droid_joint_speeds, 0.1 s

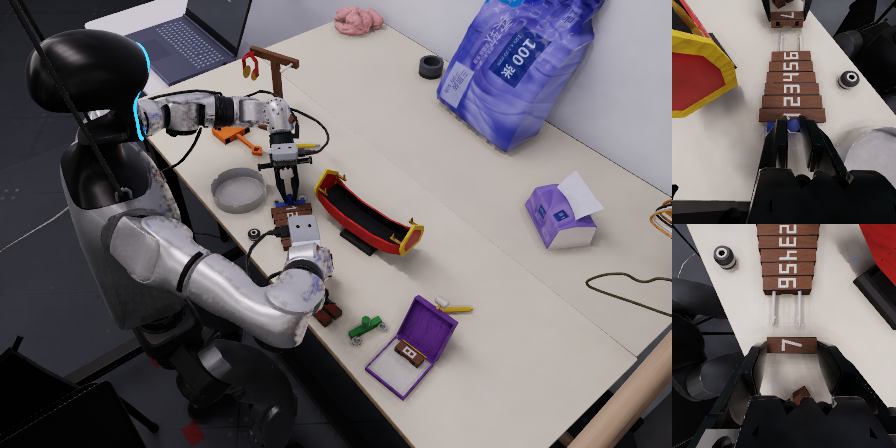R joints -62 -70 82 -21 59 27 17, 246 -85 21, 17 55 -82, 95 -30 0, 53. L joints -57 42 -53 41 -20 -15 -84, 296 89 32, -22 -65 -73, -95 31 0, 14. Camera -8 -657 851, 32 58 -75, 88 -48 0

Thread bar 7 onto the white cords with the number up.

[-0.05, 0.08, -0.01, -0.07, 0.12, 0.16, -0.13, 0.49, 0.00, 0.00, 0.00, 0.00, 0.00, 0.00, 0.00, 1.00]
